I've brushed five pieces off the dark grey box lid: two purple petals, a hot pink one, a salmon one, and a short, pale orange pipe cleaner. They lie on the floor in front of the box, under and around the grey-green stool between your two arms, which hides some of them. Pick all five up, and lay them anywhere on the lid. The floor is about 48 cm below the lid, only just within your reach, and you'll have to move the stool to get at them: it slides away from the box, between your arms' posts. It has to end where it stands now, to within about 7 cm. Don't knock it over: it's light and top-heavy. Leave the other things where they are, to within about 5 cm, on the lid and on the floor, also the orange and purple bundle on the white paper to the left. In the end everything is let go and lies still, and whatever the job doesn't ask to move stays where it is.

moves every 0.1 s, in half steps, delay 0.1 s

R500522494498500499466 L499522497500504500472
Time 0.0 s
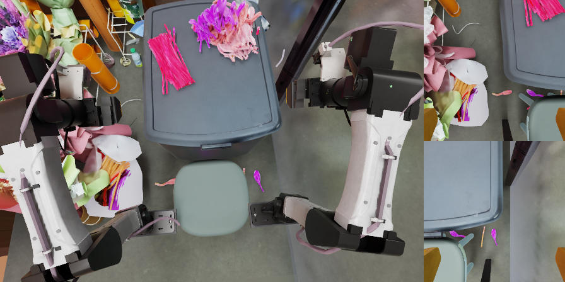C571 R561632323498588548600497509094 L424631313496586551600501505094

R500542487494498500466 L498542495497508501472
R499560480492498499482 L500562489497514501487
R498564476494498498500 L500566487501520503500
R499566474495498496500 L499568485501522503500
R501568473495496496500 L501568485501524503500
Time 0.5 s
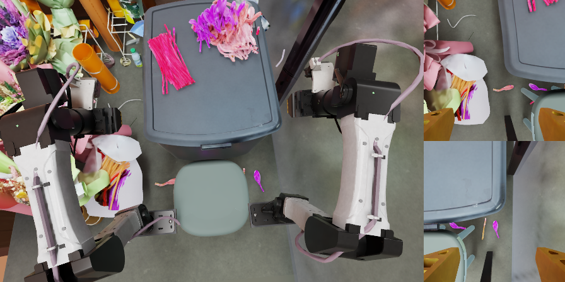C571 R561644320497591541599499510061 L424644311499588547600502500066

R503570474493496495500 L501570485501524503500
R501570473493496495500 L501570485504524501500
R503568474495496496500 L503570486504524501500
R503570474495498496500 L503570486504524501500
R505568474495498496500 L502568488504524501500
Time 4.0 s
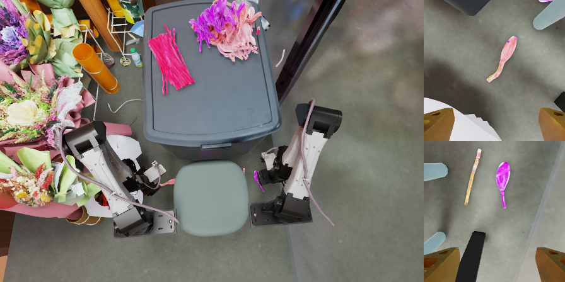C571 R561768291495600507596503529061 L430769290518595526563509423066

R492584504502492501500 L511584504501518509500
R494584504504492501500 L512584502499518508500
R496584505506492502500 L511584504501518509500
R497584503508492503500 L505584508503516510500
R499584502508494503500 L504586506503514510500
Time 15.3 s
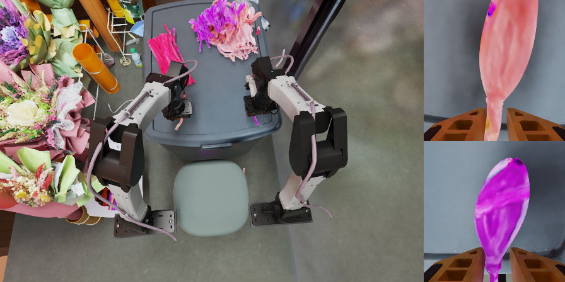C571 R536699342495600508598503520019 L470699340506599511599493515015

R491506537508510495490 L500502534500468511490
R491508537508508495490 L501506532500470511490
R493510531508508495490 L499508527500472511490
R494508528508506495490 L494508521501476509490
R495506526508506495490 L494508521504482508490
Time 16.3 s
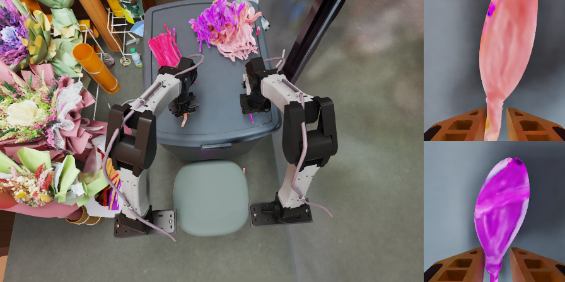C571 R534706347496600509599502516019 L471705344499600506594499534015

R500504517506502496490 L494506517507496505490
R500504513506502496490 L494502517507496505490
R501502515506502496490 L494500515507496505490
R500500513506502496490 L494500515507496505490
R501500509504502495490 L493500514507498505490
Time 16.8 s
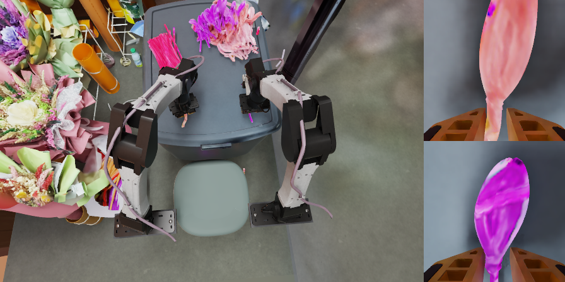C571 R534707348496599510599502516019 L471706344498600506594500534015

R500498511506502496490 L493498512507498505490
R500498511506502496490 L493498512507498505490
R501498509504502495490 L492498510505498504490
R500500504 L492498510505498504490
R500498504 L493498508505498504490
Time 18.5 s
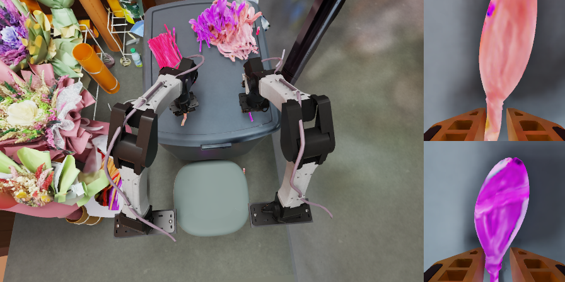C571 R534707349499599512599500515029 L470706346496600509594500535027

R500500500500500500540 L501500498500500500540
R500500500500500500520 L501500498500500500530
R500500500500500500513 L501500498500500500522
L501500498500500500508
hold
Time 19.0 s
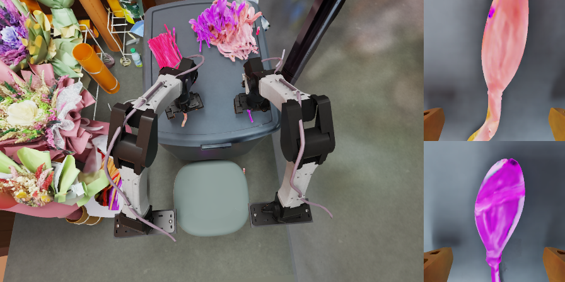C571 R534707349499599512599500515073 L470706346496600509594500535083

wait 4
R498482493500498500500
R496464488501496498500
R488450464502486494500
R479438447505478491500
R479436441506474489500
R483452425503470486500
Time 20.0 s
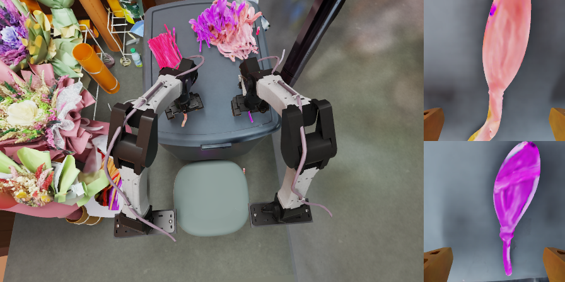C571 R530700344500599512597497522073 L470706346496600508594501535083

R489468415500468483500
R490476411499468480500
R489476413501466481500
R489480413503466480500
R494484417501468481500
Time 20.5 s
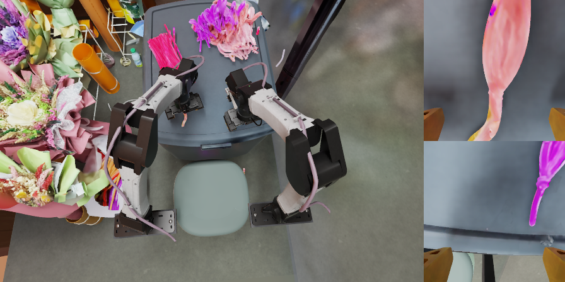C571 R524695328507599513590488543073 L470706346496600508594501535083

R495488415501468481500
R496492413501466479500
R496494418501468481500
R497498420502468482500
R499500416503468480500
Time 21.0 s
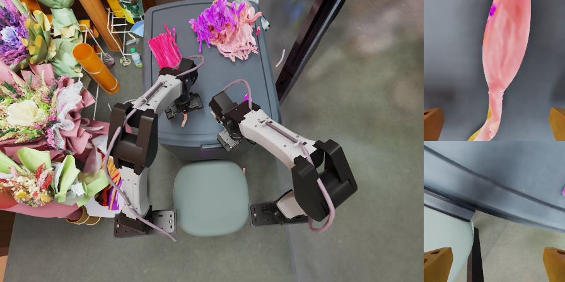C571 R519693312514598516576479561073 L470706346496600508594501535083

R501502422502470482500
R503504422502472482500 L501486498
R502506420505472481500 L502476494
R504506425504476482500 L502470494
R505508427504476482500 L507460475503496499500
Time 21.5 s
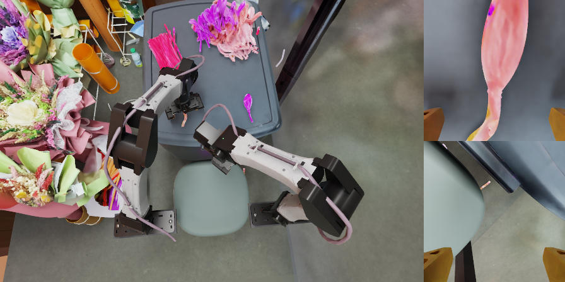C571 R514695295520596521555471578073 L471705346496600509594500535083

R506510426506474483500 L510456457503494499500
R508510433506476485500 L510460450502494501500
R510510431506478485500 L509470446502494501500
R509510429506476483500 L505482440501492503500
R511512436506478485500 L503490446499492502500
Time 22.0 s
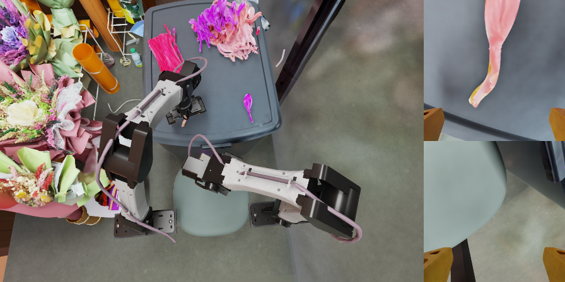C571 R511696280523593528534465588073 L473698335497599510593499537083

R513516436506478483500 L503490463502492501500
R517522432507476481500 L503492475504494501500
R518522439505478481500 L501496481501494503500
R522524440507478481500 L500496483
R522524436507476481500 L501496481502496501500
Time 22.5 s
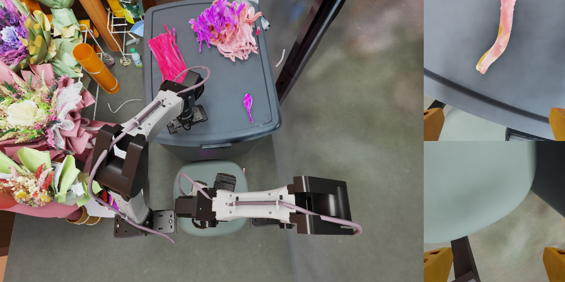C571 R508699265524591535512462592073 L475697328496599510592499539083

R523522444506478483500 L500496483
R525524445507478481500 L502494484504496501500
R525528439507474481500 L500496483
R524524447506478483500 L499498485
R520524446506478485500 L498498489
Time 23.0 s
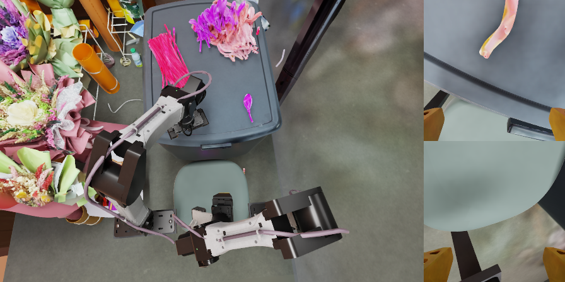C571 R510705251525586544486458590073 L475696324496599511591499540083

R518528440504476484500 L499498491
R516524446504478484500 L498498493
R516528446504478484500 L499498497
R515532442504476484500
R516530451503478486500 L496498500
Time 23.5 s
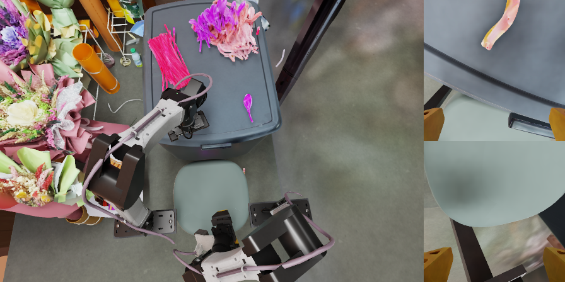C571 R512711238524581553464457583073 L476696323496599512591499541083

R517534449504478484500 L496498500
R516540444504474484500
R515536452504476484500
R518540456502476482500
R517544453503472480500
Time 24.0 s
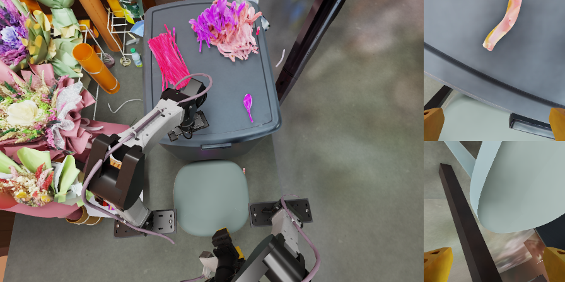C571 R514718228521578559447458574073 L475696323495599512591499541083

R518540462502474482500
R521546467503470480500
R519554466504468478500
R518548475503472480500
R519554484505470476500
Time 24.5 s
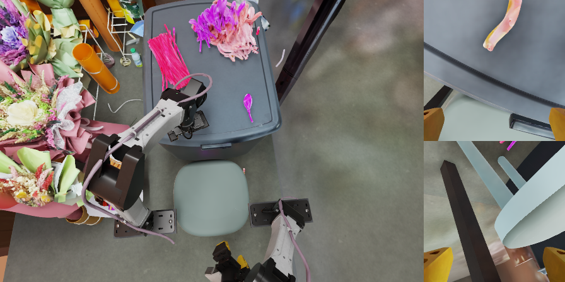C571 R517730218516574566428463559073 L475696323495599512591499541083

R518560485505468476500
R517556489504470478500
R518558502505470476500
R514564507505468474500
R513560511506470477500
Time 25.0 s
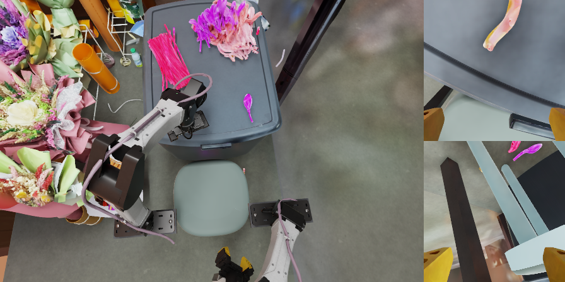C571 R519744215512572569415471545074 L475696323495599512591499541083

R515560523509466476500
R511564528507464475500
R508562531506466477500
R511562540509464476500
R507562543509464476500
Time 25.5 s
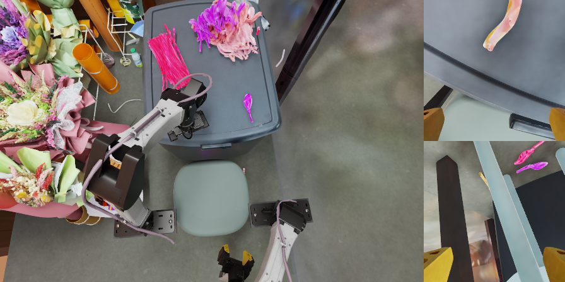C571 R522759218508569572406482528074 L475696323495599512591499541083

R507558545509464476500
R507556551512464474500
R506554553512464474500
R505546551511466476500
R503534550510470478500
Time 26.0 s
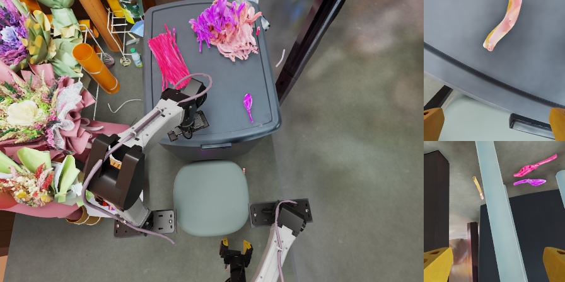C571 R523774226502566575401493508074 L475696323495599512591499541083

R500526545509474480500
R498512533508480484500
R499508536507482486500
R498508535507484488500
R501504537509488488500
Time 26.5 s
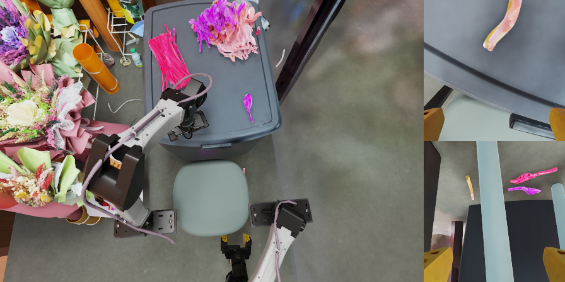C571 R523779229496566575400499495074 L475696323495599512591499541083

R504500540511490487500
R503500537509492488500
R501502537506492489500
R504500536508492490500
R504498536509492488500
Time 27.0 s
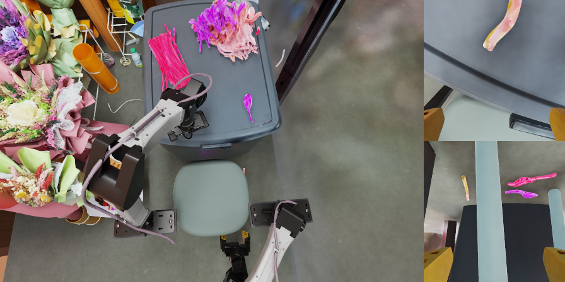C571 R522782232494565575401503490074 L475696323495599512591499541083

R507500539510492489500
R505496534508494490500
R506494530507496492500
R504490525507496494500
R506490525507498494500
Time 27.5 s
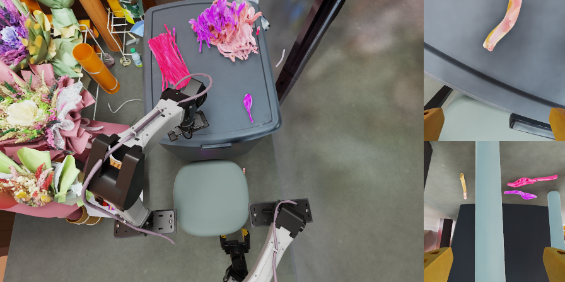C571 R522783233494565576401505487074 L475696323495599512591499541083

R506488525507498494500
R507488526507498494500
R507490522507498494500
R504492512
R500496504
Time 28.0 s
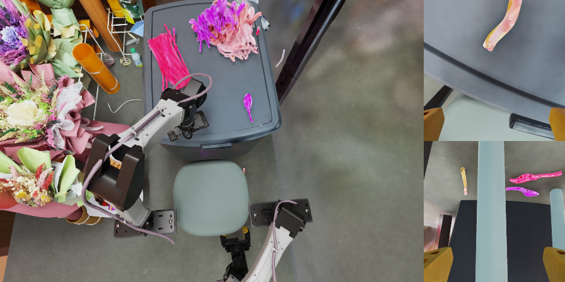C571 R523782236494563577401508486074 L475696323495599512591499541083

R502496505
R501498503
hold
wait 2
R500498506
R501498513
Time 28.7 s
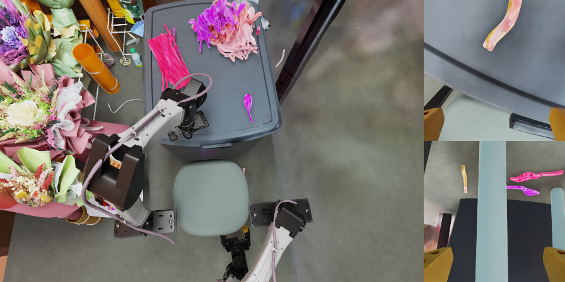C571 R523782237495563578401509486074 L475696323495599512591499541083

R501498520
R499500519
R496502518
R496500516
R494500515
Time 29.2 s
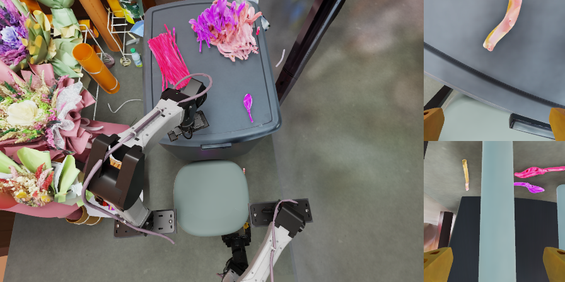C571 R524782242496562578401509487074 L475696323495599512591499541083

R496500518
R494500517
R494500517
R494500511
R495500509
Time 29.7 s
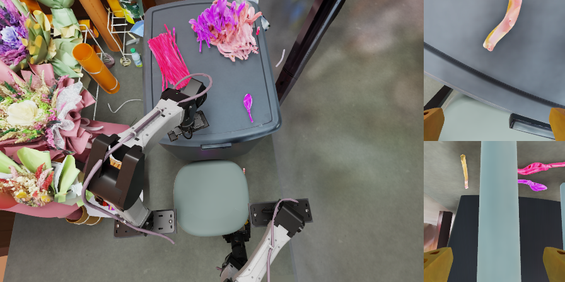C571 R523781246496562578401509487074 L475696323495599512591499541083

R494500511
R497500509
R497500509
R495500507
R496500505
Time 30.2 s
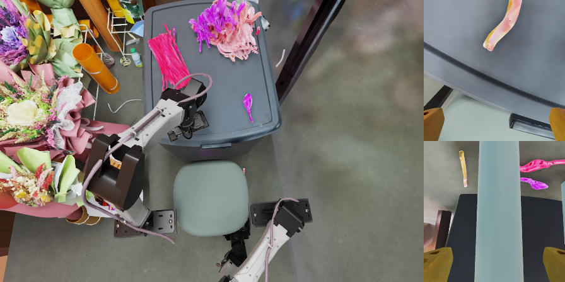C571 R523781248495562578401509487074 L475696323495599512591499541083

hold
R497502497
R495502496
R497502497
hold
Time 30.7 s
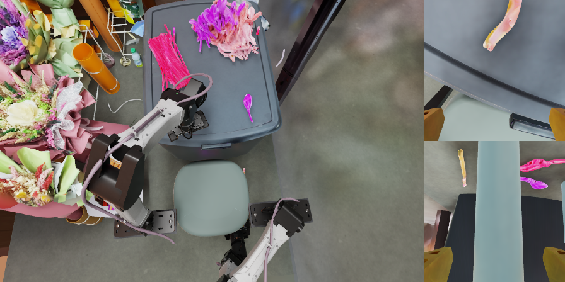C571 R523782248495562578401509486074 L475696323495599512591499541083

hold
hold
R499500497499500502460
R500500500499500502460
R500500500499500502460
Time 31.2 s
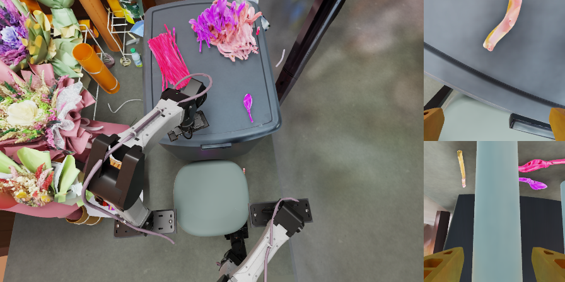C571 R523782248495563578401508486036 L475696323495599512591499541083

R500498500500500500464
R500498500500500500466
R500498500500500500466
R501498498500500500466
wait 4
R499496497
R500494496
R500492483 L503502491502498501500
R498490470 L504502482
R499490446 L509502459502494501500
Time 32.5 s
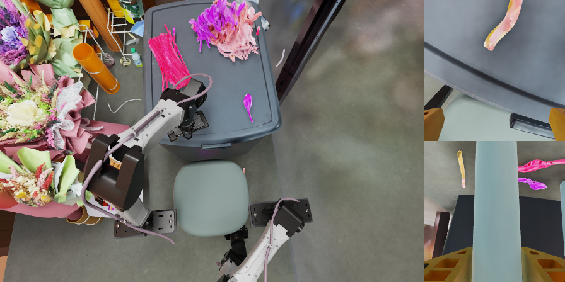C571 R523781248495562578401509487035 L475696321495599512591500541083

R495492428 L513504443504492500500
R491496409496500505490 L516506429506490500500
R486498399493500508490 L515508425508488501500
R484502394493500508490 L513514424508486503500
R484502392493500508490 L511520425506484502500
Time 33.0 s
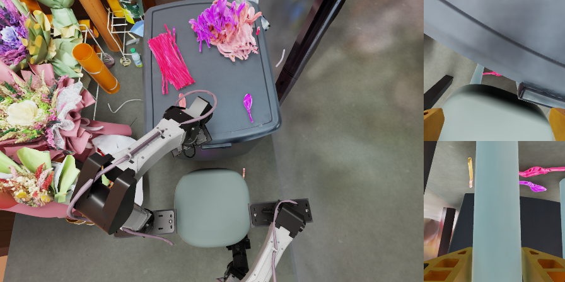C571 R525780235498560580402513488035 L479696306495599515590498543083

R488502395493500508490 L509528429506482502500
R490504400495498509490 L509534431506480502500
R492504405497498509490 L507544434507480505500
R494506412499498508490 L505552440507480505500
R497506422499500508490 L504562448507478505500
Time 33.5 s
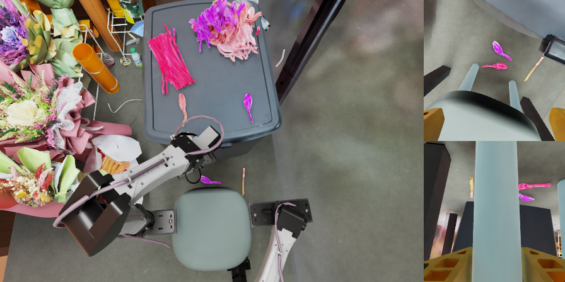C571 R523779215497562578402511487035 L482703291494598518588497548083

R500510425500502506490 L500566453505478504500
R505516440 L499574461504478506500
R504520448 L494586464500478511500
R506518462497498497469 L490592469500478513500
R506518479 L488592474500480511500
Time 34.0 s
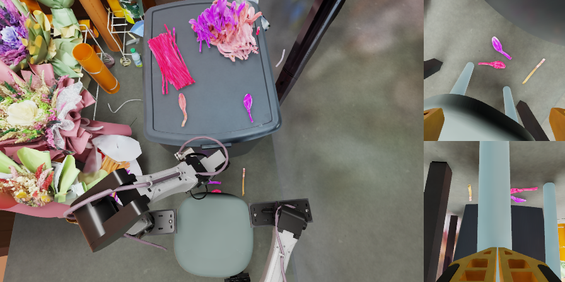C571 R522778202495562578401507488000 L485717284492597521582494556083

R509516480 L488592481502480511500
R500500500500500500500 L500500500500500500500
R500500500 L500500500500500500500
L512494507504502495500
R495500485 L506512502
